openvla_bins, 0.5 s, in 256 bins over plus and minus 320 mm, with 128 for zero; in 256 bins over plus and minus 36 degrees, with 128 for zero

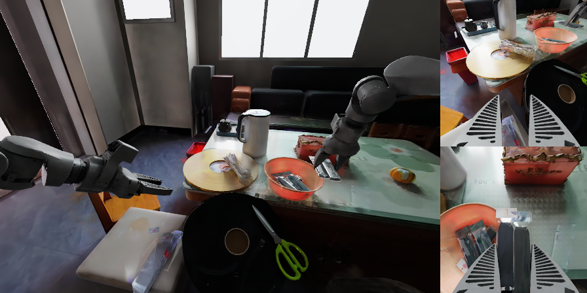R 426 81 716, 8 66 75, 98 10 -19, 68. L -191 135 590, 52 32 79, 73 31 -61, 56. Base. Camera 531, 0 -89 -45

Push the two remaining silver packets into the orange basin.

83 132 139 128 103 116 57 128 128 128 128 128 128 123 128 128 128
